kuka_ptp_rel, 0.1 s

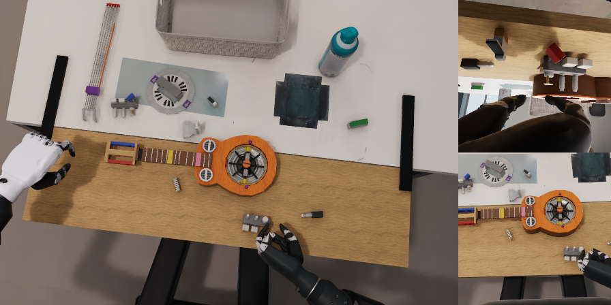R joints -36 -62 83 -31 -122 12 10, 335 -140 64, 84 8 -54, -12 99 -5, 25, tips -16 95 167, -16 144 177, -33 104 137, -39 104 115, -53 104 115. L joints -17 55 5 -21 23 4 -45, 405 331 175, 5 -52 -85, 91 -33 25, 21, tips 42 109 147, 41 159 145, 50 116 106, 63 116 91, 86 113 82. Camera 297 -33 1038, 20 3 -98, 14 -99 0

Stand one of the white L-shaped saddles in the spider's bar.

R: PTP_REL {A1 3.27, A2 -0.68, A3 -2.50, A4 0.27, A5 -2.33, A6 0.23, A7 -2.14}
R: GRIP(23.5)
L: GRIP(22.4)
